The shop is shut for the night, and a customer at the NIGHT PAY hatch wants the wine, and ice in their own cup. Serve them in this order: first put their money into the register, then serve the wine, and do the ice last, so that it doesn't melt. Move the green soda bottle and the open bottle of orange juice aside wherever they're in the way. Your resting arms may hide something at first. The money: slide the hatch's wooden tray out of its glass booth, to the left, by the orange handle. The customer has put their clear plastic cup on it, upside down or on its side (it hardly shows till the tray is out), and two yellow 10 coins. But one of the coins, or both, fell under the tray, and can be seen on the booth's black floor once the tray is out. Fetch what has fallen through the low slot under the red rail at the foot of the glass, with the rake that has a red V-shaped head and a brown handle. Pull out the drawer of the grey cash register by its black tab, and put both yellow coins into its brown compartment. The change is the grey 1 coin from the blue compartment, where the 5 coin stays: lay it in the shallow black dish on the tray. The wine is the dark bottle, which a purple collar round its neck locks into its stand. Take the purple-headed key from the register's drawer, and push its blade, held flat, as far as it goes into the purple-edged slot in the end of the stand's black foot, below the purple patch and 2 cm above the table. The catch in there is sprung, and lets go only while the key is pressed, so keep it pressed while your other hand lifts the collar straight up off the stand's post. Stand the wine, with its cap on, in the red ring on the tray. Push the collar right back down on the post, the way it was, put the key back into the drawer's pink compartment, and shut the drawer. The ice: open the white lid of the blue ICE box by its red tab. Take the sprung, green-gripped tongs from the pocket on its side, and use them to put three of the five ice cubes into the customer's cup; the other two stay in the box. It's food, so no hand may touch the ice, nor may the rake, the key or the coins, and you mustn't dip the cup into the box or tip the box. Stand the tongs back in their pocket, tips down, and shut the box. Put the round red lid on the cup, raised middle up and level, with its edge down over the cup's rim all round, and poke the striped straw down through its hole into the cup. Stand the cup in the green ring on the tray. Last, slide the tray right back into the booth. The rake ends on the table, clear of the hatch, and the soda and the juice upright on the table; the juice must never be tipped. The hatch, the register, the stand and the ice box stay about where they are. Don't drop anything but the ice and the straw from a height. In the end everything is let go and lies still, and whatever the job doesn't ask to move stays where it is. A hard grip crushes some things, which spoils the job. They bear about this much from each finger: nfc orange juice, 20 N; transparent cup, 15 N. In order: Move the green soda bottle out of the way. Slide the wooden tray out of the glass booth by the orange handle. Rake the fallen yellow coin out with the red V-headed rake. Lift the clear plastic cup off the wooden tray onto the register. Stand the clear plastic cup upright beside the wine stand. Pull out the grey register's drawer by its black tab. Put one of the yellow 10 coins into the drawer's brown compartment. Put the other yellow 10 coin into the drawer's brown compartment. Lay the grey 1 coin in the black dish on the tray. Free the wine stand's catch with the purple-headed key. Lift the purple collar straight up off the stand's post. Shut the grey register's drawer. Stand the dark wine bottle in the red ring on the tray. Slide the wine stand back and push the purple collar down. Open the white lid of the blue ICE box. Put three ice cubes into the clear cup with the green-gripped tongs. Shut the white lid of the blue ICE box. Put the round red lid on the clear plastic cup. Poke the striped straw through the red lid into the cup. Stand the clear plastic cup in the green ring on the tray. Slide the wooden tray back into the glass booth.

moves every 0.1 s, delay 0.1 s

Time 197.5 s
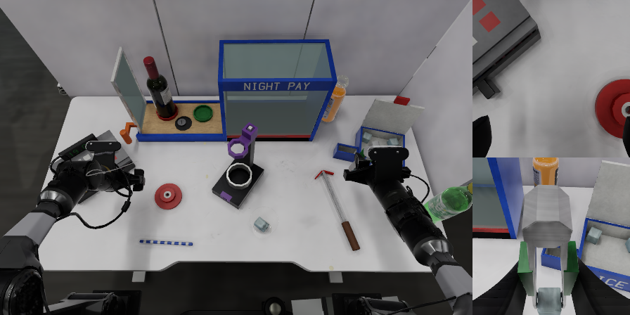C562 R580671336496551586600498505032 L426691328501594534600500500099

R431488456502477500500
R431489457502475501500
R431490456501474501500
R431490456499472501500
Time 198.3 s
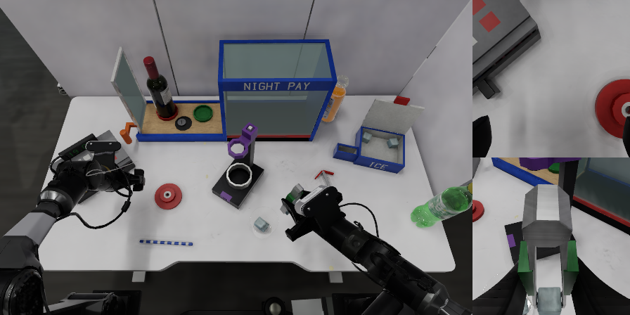C562 R530666306445551566577500563032 L426691328501594534600500500099

R477521487497490500500
R492517497499496500500
R497509500
R498499502
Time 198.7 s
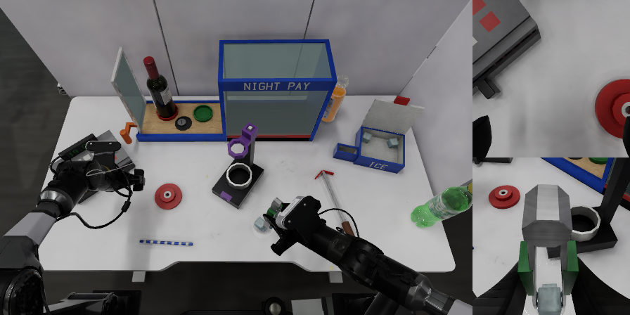C562 R522672301438554557569503572032 L426691328501594534600500500099

R498497502
R499498502
R500498502
R500498501
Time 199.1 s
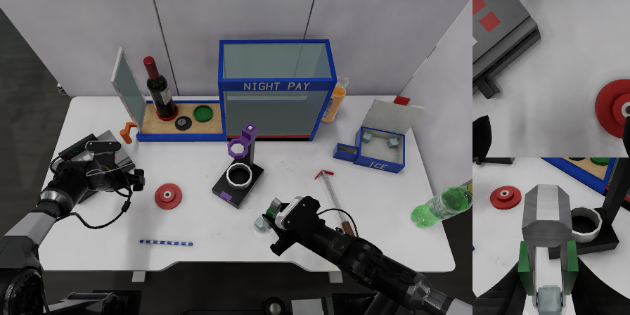C562 R521672301438554557568503573032 L426691328501594534600500500099

R500498501
R500498501
R500498501
R500498501
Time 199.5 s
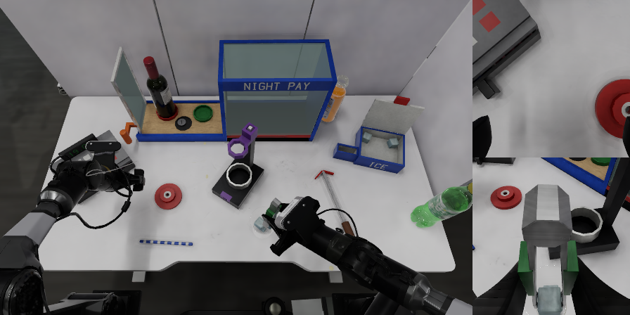C562 R521672301437554556568502573032 L426691328501594534600500500099

R500498501
R500498501
R500498501
hold
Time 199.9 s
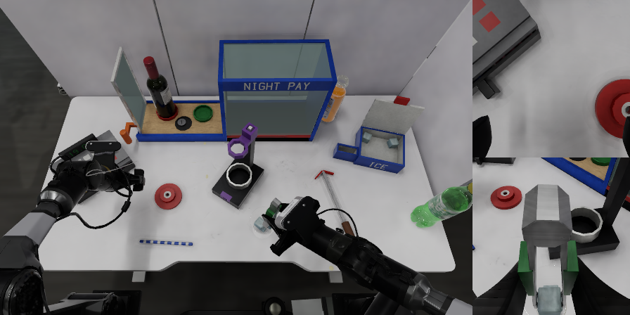C562 R521672301437554556568503573032 L426691328501594534600500500099

hold
hold
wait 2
R500511500
R500522500
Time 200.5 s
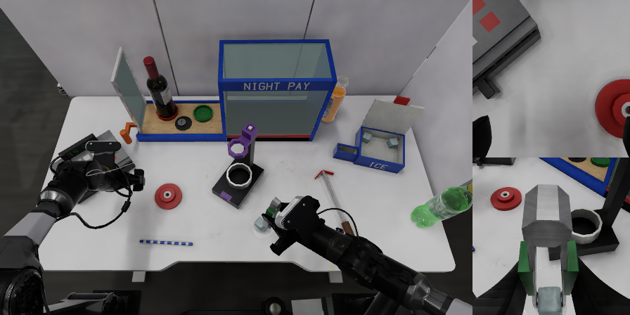C562 R521671301437553557568503573032 L426691328501594534600500500099

R501532500
R502536498
R501525498
R501513498
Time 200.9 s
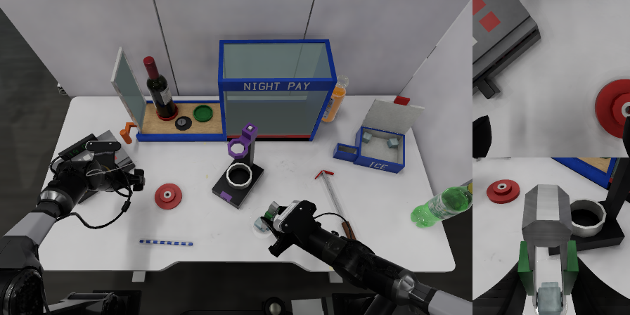C562 R521679302437553557568503573032 L426691328501594534600500500099

R501506499500500500504
R501505498
R502507497
R502507497
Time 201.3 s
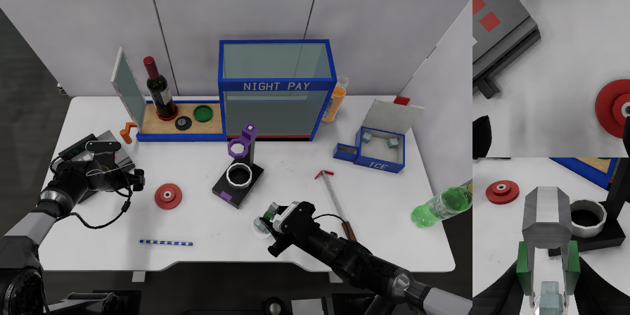C562 R521680302437552557568503573036 L426691328501594534600500500099

R502506497
R501503498
hold
hold
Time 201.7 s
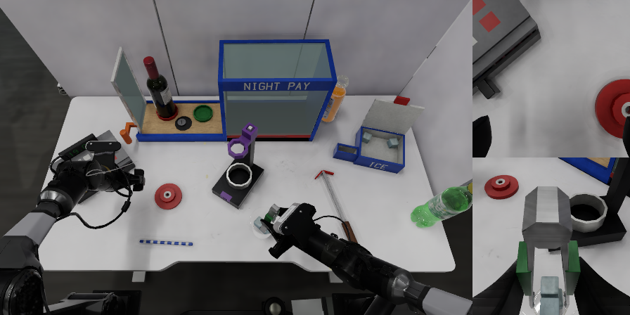C562 R521682301437553557568503573036 L426691328501594534600500500099

hold
R499485500
R499470500
R504457504500502500500
R508450508500505501500
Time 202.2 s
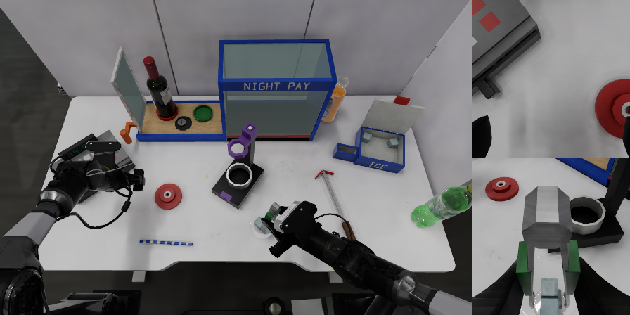C562 R521677302438554557569503573036 L426691328501594534600500500099

R529469526499515503500
R548488544498525505500
R561501555498531505500
R563504558499532505500
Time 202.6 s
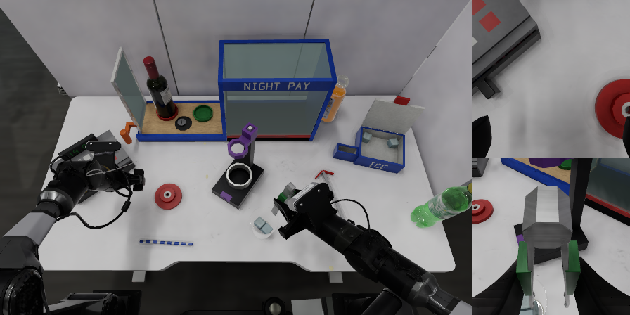C562 R531668311448552567581505558036 L426691328501594534600500500099

R563507559499531503500
R563507559499530503500
R563503560501529502500
R563501561502528501500
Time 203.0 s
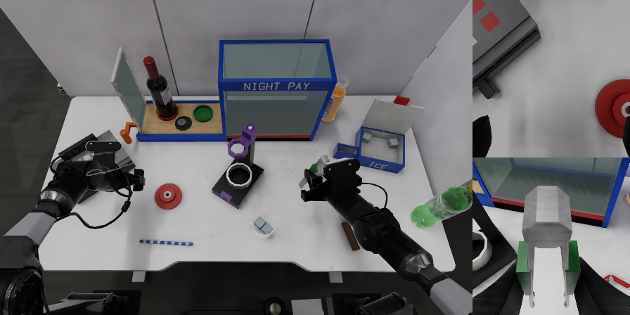C562 R553673330473554580596510526036 L426691328501594534600500500099

R561501560502526499500
R560501558502525497500
R557501553501523496500
R554501548500522495500
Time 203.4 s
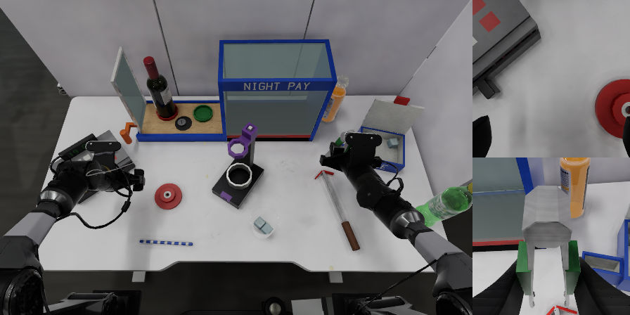C562 R573676349498553584600509497036 L426691328501594534600500500099

R545509540498519495500
R538518534497516496500
R524524521498509498500
R512526512500504499500
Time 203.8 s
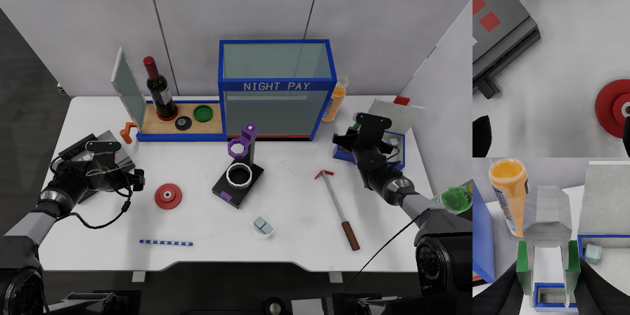C562 R587682362519556581597503476036 L426691328501594534600500500099

R503515506
R500505503
hold
R500497501
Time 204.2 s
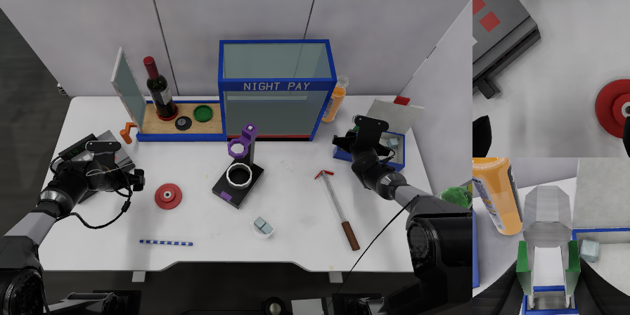C562 R589688364521556580596502473036 L426691328501594534600500500099

R500497501
R501498501
R501498500
hold
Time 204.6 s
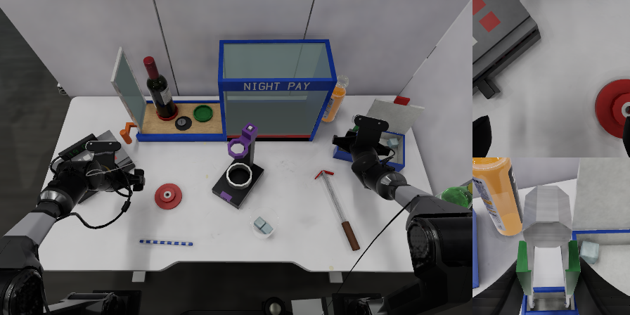C562 R589687364521556580596502473036 L426691328501594534600500500099

hold
hold
R499500500500500501494
R498500500500500501494
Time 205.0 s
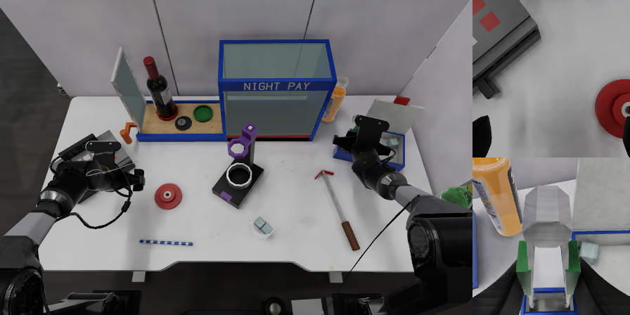C562 R590687364521555581596502473035 L426691328501594534600500500099

hold
hold
R499504500
R499509500
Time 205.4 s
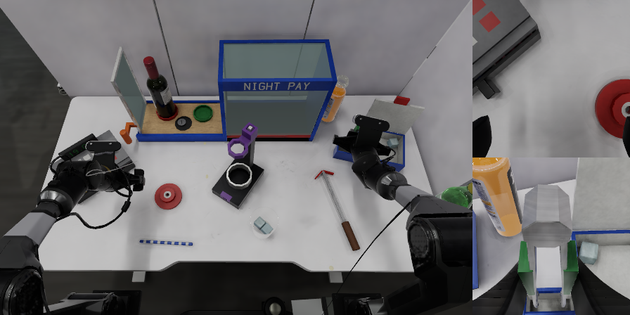C562 R590687364521555581596503473031 L426691328501594534600500500099

R499513500
R500516500
R501512500
R502507500
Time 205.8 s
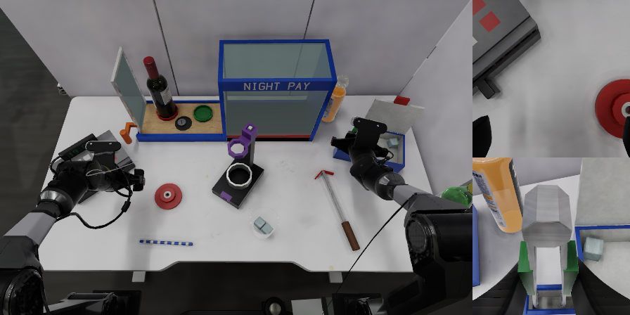C562 R589690364520556581596504474031 L426691328501594534600500500099

R502504500
R502503500
R502504500
R502504500
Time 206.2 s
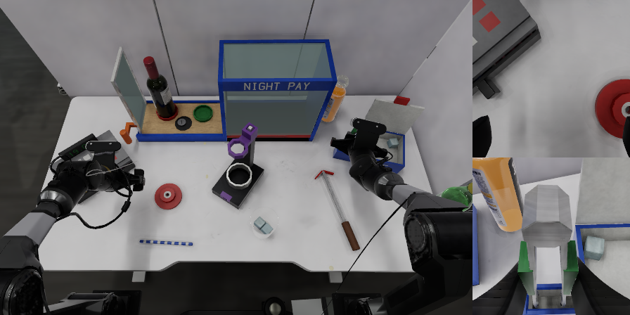C562 R589691364520556581596504474031 L426691328501594534600500500099

R502503500
hold
hold
hold
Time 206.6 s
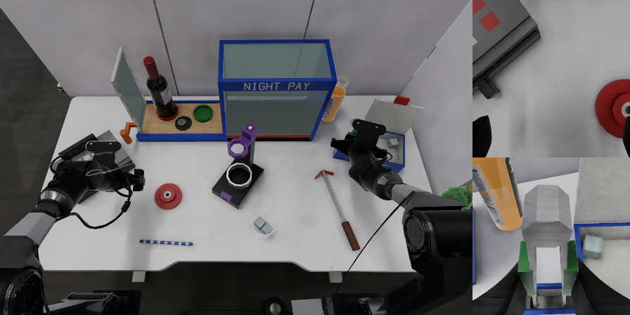C562 R589692364521556581596503473031 L426691328501594534600500500099

hold
R500506500
R500512500
R499516499
R499517499
R499511500
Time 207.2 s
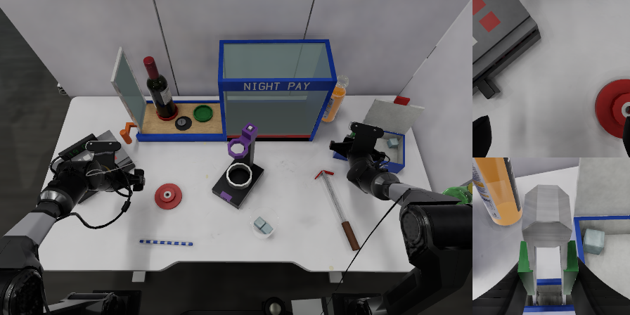C562 R589696363521556580596503473031 L426691328501594534600500500099

R499505501
R500500501501500500523
R500499501501500500523
R500499500500500499511
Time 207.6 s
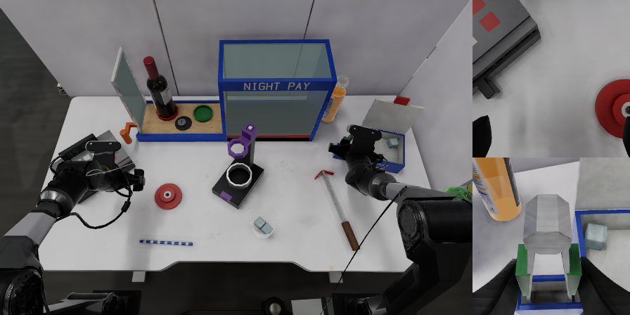C562 R589698364521556581596503473048 L426691328501594534600500500099

hold
hold
hold
hold
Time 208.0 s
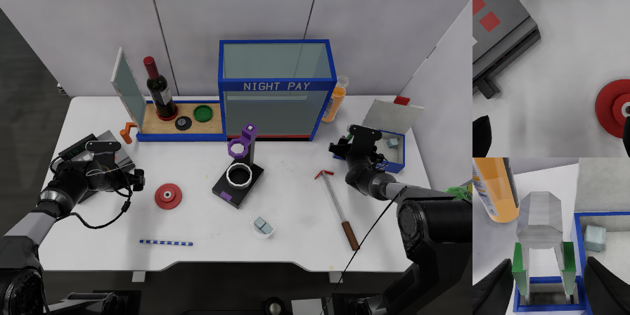C562 R590697364521555581596502473053 L426691328501594534600500500099

hold
hold
hold
hold
